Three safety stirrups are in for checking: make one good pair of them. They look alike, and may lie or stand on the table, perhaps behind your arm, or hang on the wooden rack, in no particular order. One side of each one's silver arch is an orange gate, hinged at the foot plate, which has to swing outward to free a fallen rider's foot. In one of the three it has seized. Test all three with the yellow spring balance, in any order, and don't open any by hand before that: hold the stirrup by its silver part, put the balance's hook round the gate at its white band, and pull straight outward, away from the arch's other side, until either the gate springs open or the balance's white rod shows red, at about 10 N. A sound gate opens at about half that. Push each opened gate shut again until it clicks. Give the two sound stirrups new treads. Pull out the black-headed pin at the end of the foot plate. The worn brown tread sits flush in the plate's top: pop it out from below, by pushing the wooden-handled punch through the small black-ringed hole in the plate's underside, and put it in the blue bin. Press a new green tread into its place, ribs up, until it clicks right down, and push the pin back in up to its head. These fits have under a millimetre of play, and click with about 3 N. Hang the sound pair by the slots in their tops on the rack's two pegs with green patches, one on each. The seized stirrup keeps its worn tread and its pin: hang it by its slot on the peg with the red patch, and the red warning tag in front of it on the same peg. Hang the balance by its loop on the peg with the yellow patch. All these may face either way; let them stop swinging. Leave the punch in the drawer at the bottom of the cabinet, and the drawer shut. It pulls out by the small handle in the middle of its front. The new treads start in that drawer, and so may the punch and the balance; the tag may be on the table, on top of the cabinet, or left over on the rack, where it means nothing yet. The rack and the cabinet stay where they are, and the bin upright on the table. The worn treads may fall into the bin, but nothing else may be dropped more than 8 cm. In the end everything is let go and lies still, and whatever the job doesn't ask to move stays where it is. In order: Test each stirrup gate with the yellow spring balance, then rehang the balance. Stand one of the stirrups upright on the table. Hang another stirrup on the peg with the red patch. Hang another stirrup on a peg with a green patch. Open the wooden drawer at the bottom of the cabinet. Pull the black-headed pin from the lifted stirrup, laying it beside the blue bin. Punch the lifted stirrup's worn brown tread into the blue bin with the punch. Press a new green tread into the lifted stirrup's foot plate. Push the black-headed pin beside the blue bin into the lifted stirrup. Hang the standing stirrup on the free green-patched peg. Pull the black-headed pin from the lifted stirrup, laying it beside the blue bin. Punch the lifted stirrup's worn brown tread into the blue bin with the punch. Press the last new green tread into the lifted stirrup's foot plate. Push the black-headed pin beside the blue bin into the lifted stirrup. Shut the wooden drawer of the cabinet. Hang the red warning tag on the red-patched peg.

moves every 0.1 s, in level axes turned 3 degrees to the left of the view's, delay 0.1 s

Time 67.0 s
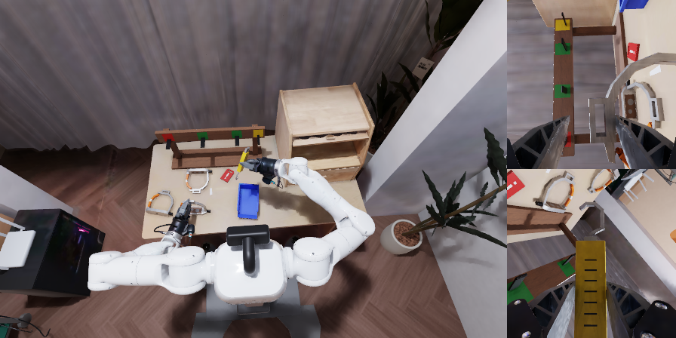C534 R489560347413529540451439438030e597560263 L418609321534501594496600500045e372536232

L490494467484505497500
L496476482474507497500
L503460498467508497500
L510446519468507500500
L515449530467506503500
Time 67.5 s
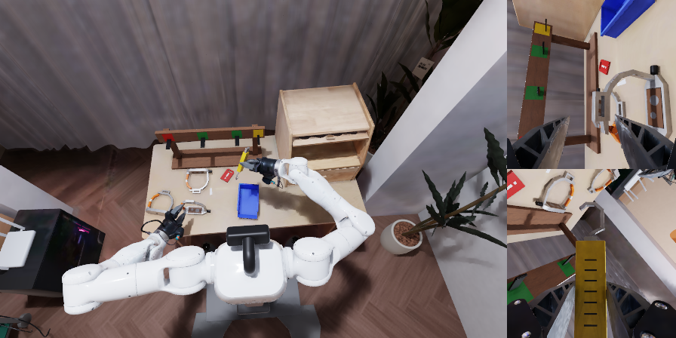C534 R489560347413529540451439438030e597560263 L415603311542534584499593462045e373513217

L516468542466504508500e498500511
L514483550463503511500e484539542
L512509554463499513500e481579569
L509528556463494515500e493612589
L509541555466490515500e513617600
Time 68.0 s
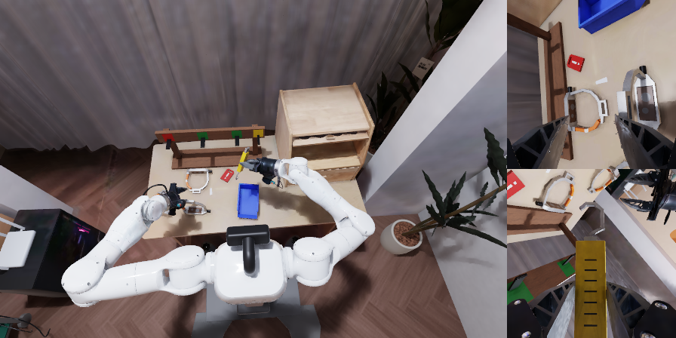C534 R489560347413529540451439438030e597560263 L418599328534579551485558420045e373520225

L507552551469486514500e533605600
L507556540474485512500e543576587
L506550530480487510500e543541568
L498534519487491509500
L496524513491493508500
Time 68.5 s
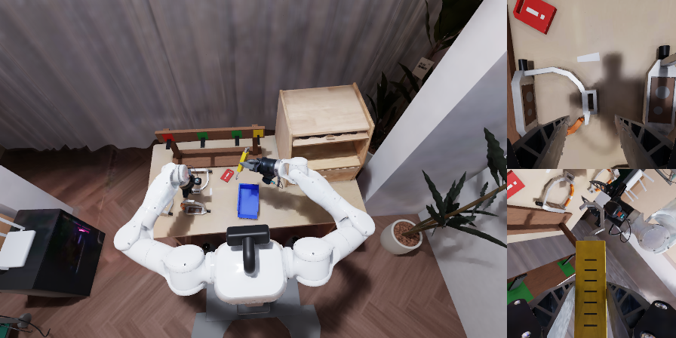C534 R489560347413529540451439438030e597560263 L419622346507598517493517402045e385554262

L497512507496496504500
L499504502e502497505
L498500501
hold
hold
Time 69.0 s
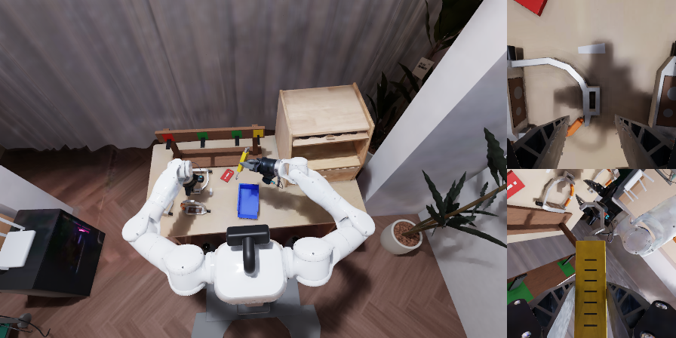C534 R489560347413529540451439438030e597560263 L419626349502599511497511401045e390555269

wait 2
L499510502500500501500
L500519504501500502500
L501525503
L501525502
L499522502e505502505
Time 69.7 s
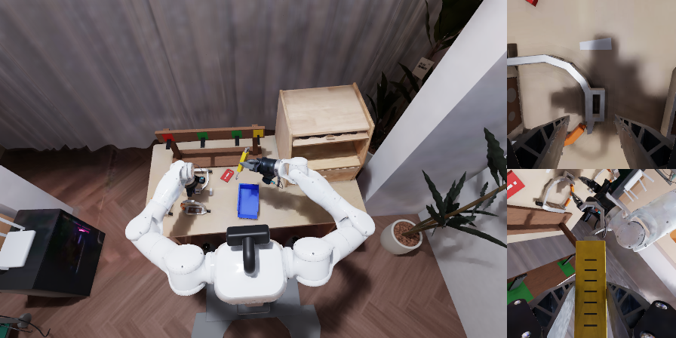C534 R489560347413529540451439438030e597560263 L419633351500599513497513401045e392557269

L500520502500500501500e504500505
L499517502
L501517501
L500510500
L501504499
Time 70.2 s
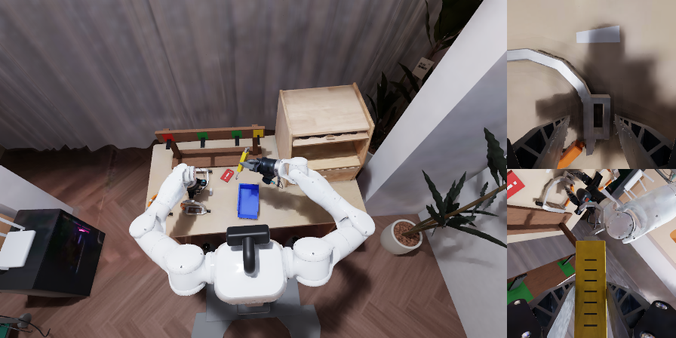C534 R489560347413529540451439438030e597560263 L418642352499599513497513401045e394559271

L501501500500500500460
L501501500500500500460
L501500500500500500468
L501500499500501500475
L500500499500501500475
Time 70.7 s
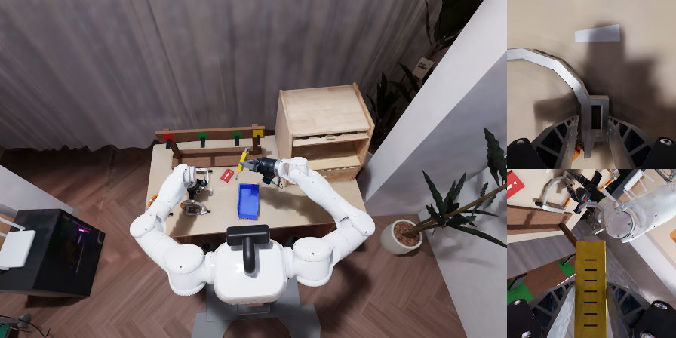C534 R489560347413529540451439438030e597559263 L418642352499599513497513401026e394559271

L500500500500500500475
hold
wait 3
R504491491500498502490 L500488500
R507482481500496504490 L500477500
R514490489501495504490 L502465503504510499490
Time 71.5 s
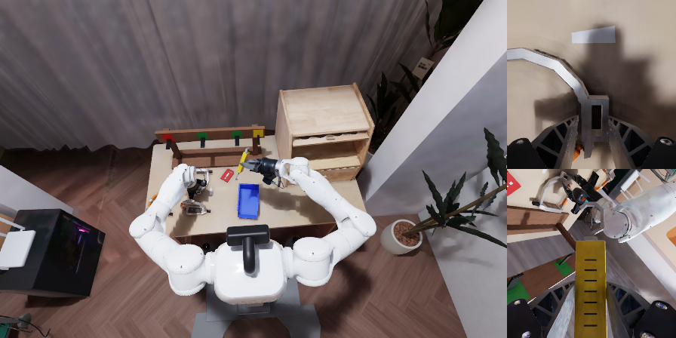C534 R490557345412527538454438437030e598559262 L418640351499599512497512401026e393558270

R517502501501494504490 L505460504507519499490
R517514514 L513458502511530500490
R513517518 L522457502515539500490
R506512511 L533460499517542502490
R502505504 L539462498519542504490
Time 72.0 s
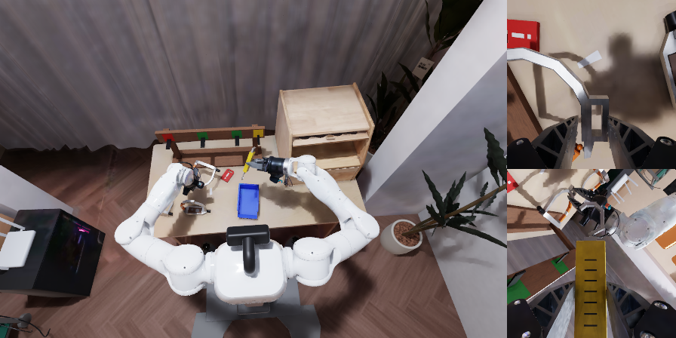C534 R496559346408523533461437433030e600558260 L424622351508596527452528417026e385551264

L550466495520543506490
L552468493521541508490
L557470491523541510490
L557471490524539512490
L558472489524537514490
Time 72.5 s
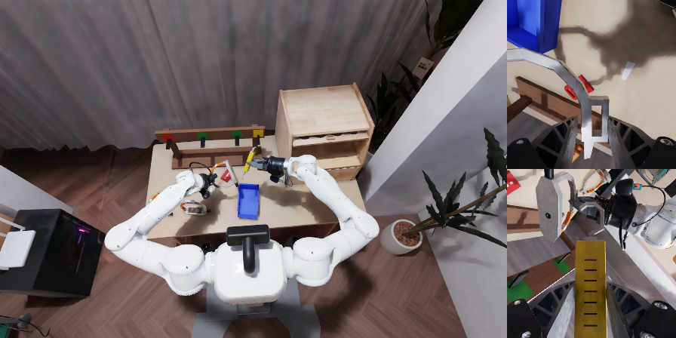C534 R496560347408523533460437433030e600558261 L448606350523583551407534486026e380546258

L557471489525535515490
L550473490523530514490
L542477490521525512490
L530482493516518510490e504506503
L523486494511513507490e504506503
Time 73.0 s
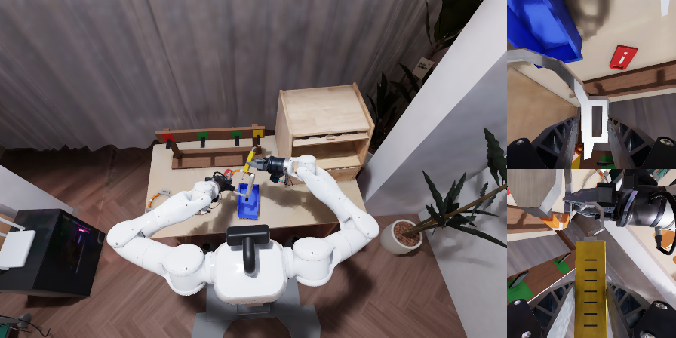C534 R496560347408523533461437433030e600558261 L471593346535566566410502544026e381547260

L513491498506507503490
L505496498502503500490
L502497499
L501497500
L501498500
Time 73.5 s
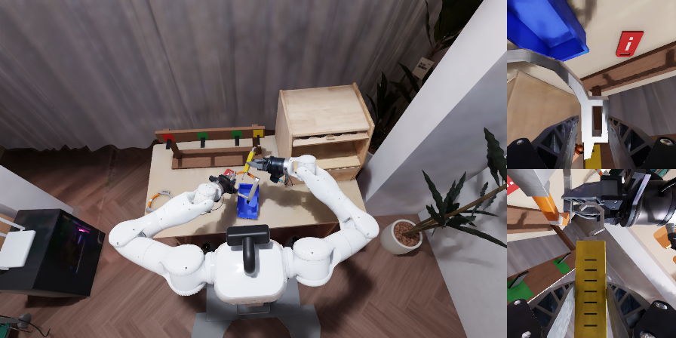C534 R496560347408523533461437433030e600558261 L475591345538563568415495552026e382548261

L501498500
L501498501
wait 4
R503505506
R506511511500501500490
R507513514
R507512514
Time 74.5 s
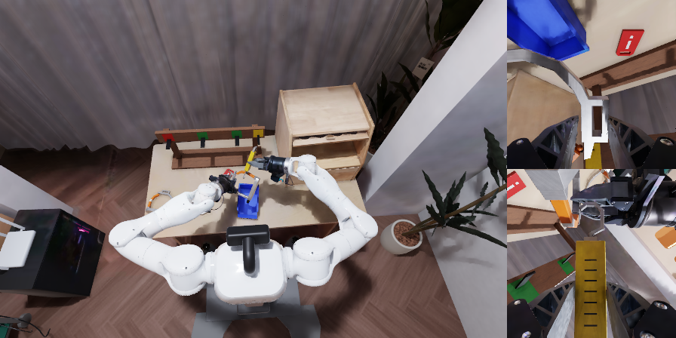C534 R498563350409523533460437434030e599559261 L475591345538563568415495552026e382548261

R508505514
R508498513
R506492510
R505491508
R504490506
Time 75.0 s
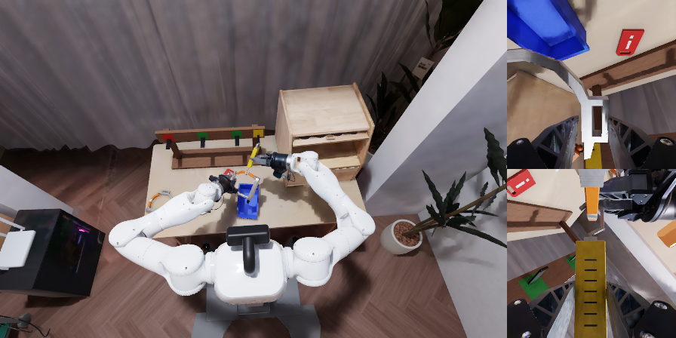C534 R501564355409523534460436434030e597559264 L475591345538563568415495552026e382548261

R504490506
R504490506
R505489507
R506489507
R506488508
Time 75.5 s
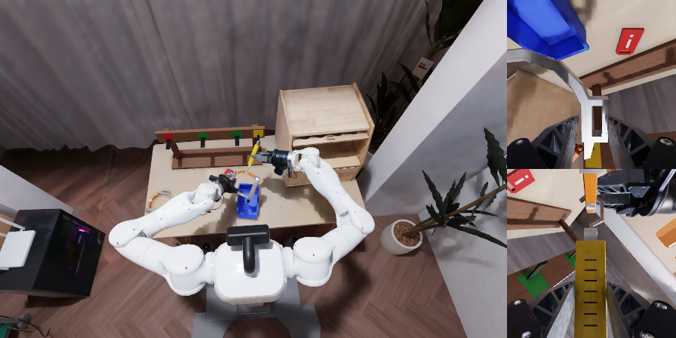C534 R502561357408523533460436434030e597558266 L475590345538562568415495552026e382548261

R505491507e503491503
R504493505e503492501
R504495504 L500502498
R504495504 L500502498
R504495504 L500502499
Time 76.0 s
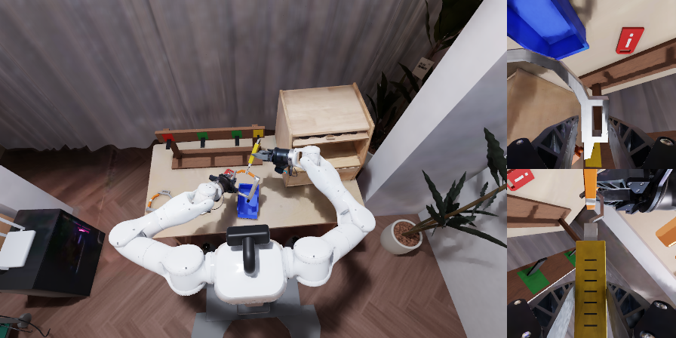C534 R503560358408523532461436434030e597556266 L475590345538562568415495552026e382548261

R504495504 L500502499
R503496503
R503496503
R503496503
R503496503
R504493505
R506490507
R507489508
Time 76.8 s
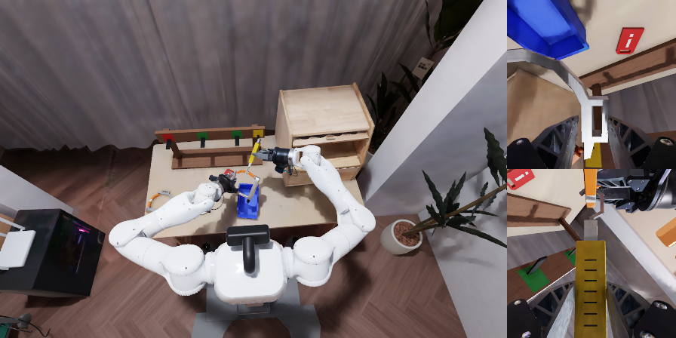C534 R503559358408523532460436434030e597556267 L476590345538562568415495552026e382548261

R507488509
R507487509
R507487509 L499501499
R508486509e503489503 L498502499
R508485510e503488504 L498502499
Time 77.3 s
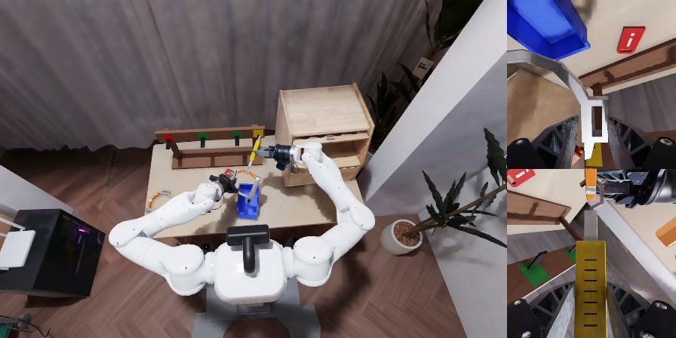C534 R504557360408524532461436434030e597554268 L476590345539562568415495553026e382548261

R507488509 L498503499
R506491507 L497504499
R505493506 L497504499
R505492505 L497504499
R505492505 L497504499
R505492506 L497504499
R505492505 L497504499
R505493505 L497504499
R505493505 L497504499
R505493505 L497504499
R502499501 L497504499
R499505497 L497504499
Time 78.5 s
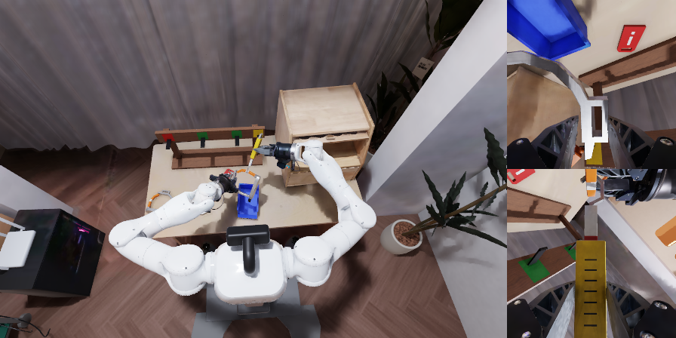C534 R505555361408524532461436434030e597552269 L476589345539562568415495553026e382548261

R497509495 L497504499
R497511494 L498504498
R496512493 L499504498
R495513492 L499503499
R494514491
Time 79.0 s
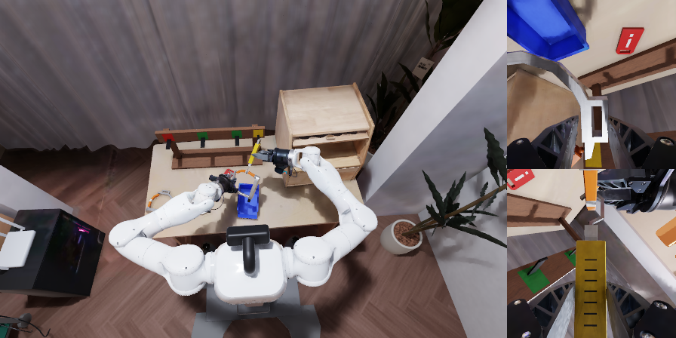C534 R502561357408523533460436434030e598554266 L475590345538562568415495552026e382548261

R493515490
R492507486
R490499482 L501498501
R489487479 L500498501
R489482479 L500498501
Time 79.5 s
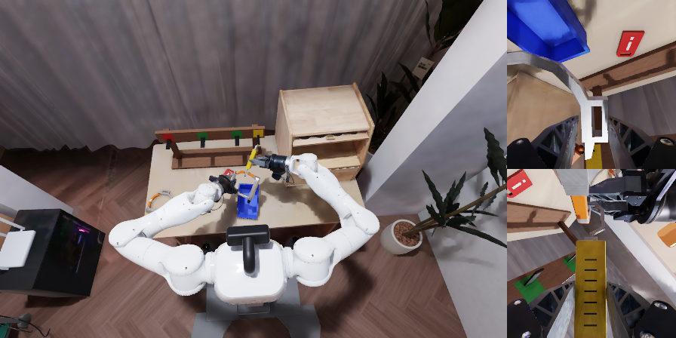C534 R499564353409523535459437434030e600555263 L475591345538563567415495553026e382548261

R491481482 L489499508504497505490
R492482485 L478500515508495511490
R496490491 L465502522511494517490
R498495495 L456502526513494520490
R499500498 L445502527514496522490
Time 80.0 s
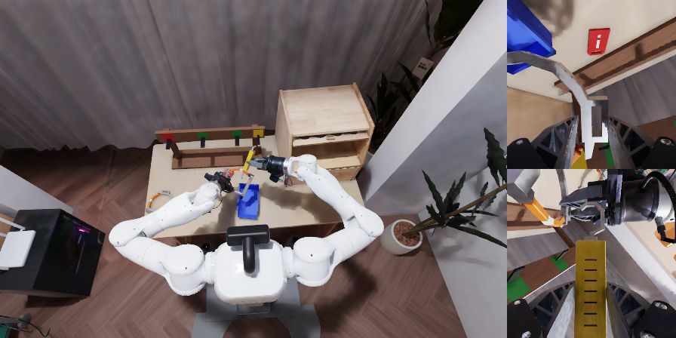C534 R496556346409523534460437434030e602553261 L465591351523559577415474545026e381547260

R498500498 L439501525514498524490
R498500498 L435500521513499524490
R498500498 L437498518513501524490
R499499498 L435495515512502524490
R499499498 L435493513512502523490
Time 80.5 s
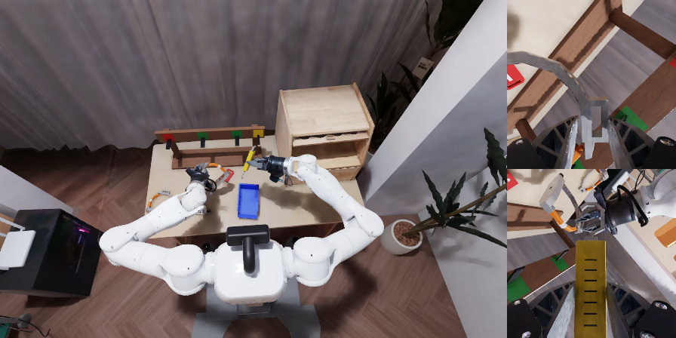C534 R496556346409523534460437434030e602553261 L435590363501542591435431532026e377542253

L433491512513503524490
L434491511512504525490
L435490512515505529490
L438488515518506531490
L455494519515505526490
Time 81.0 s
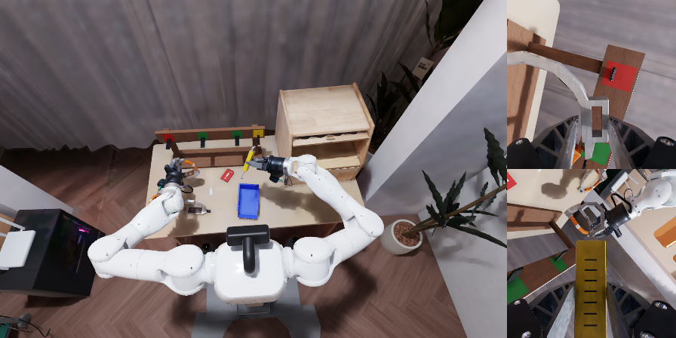C534 R496556345409523534460437434030e602553261 L404584370497515599478404514026e373536245

L472498524512503521490
L492499526507502511490
L495497527503500504490
L497496516
L498497506e502496506
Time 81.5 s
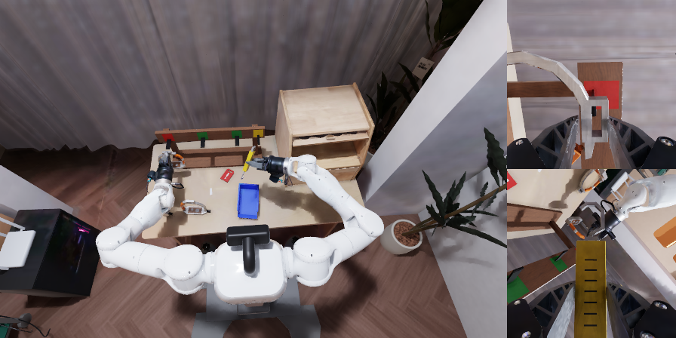C534 R496556345409523534460437434030e602553261 L395583380500501600501400501026e376538252

L497497501e500495503
L499497501
L499497501
L499498501
L500498500
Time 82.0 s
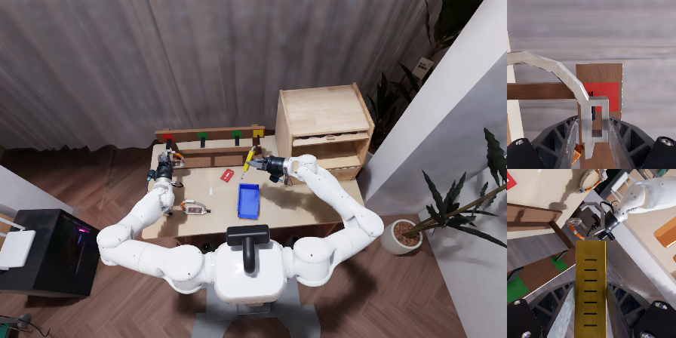C534 R496556345409523534460437434030e602553261 L394583381499501600501400501026e376537254

hold
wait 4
L500501503500501500490
L500503505499502500490
L501503506
L502502506499502500490
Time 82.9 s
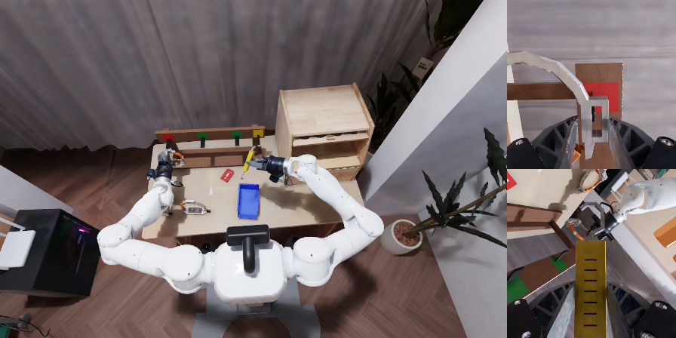C534 R496556345409523534460437434030e602553261 L394583383501501600502400501026e377537255

L502502507e504492512
L501501507e505490514
L502500507
L501500507
L501500508
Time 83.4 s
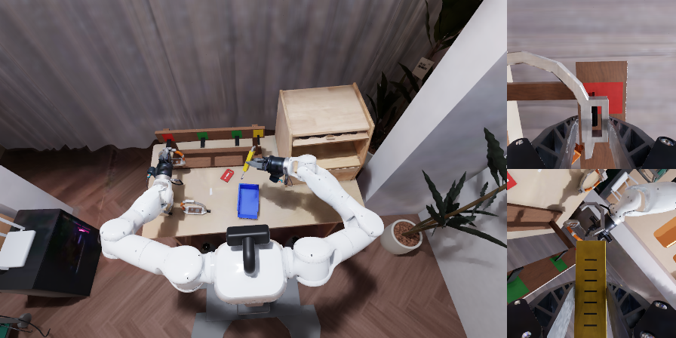C534 R496556345409523534460437434030e602553261 L395583386502501600502400501026e378535259

L501500505
L501500505e505492511
L501500507e506490513
L502499507
L500500506
